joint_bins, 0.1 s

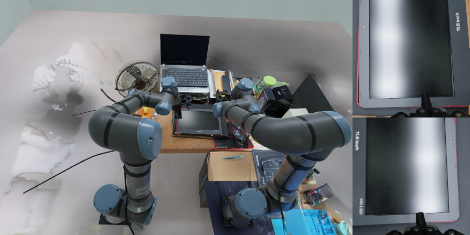R joints -76 -105 -114 -43 101 -76, 551 -257 98, 9 22 -97, 100 -1 9, 0. L joints -102 -109 -106 -52 77 78, 520 -3 96, 0 -23 -97, -100 0 0, 0. Camera -173 30 1096, 57 -1 -82, 3 -100 3

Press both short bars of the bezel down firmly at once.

129 123 127 146 126 128 0 126 132 120 133 124 126 0
